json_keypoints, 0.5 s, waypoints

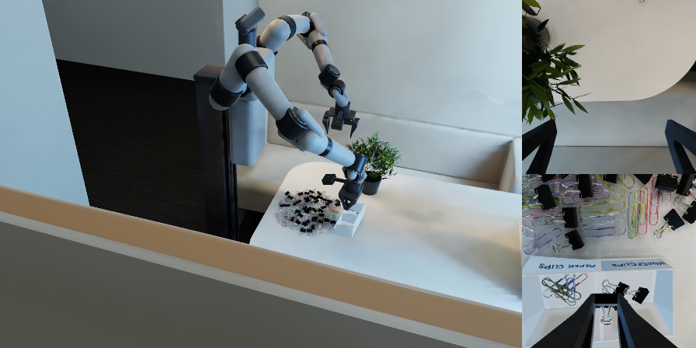R 440 -67 74, -11 9 -99, 14 99 8, 18. L 341 192 224, -2 2 -100, -100 -3 2, 89. Base. Camera 643 -1595 1248, -27 78 -56, 94 33 0
{"right": {"points": [452.8, -78.2, 192.8, 437.0, -85.7, 72.6, 442.1, -48.6, 75.4]}, "left": {"points": [343.7, 188.8, 343.6, 286.6, 190.2, 224.8, 395.7, 193.1, 222.6]}, "base": [0.0, 0.0, 0.000]}

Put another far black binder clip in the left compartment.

{"right": {"points": [474.0, -56.7, 168.4, 451.7, -57.5, 49.3, 458.3, -24.7, 52.5]}, "left": {"points": [343.6, 188.8, 343.5, 286.5, 190.2, 224.7, 395.6, 193.1, 222.4]}}
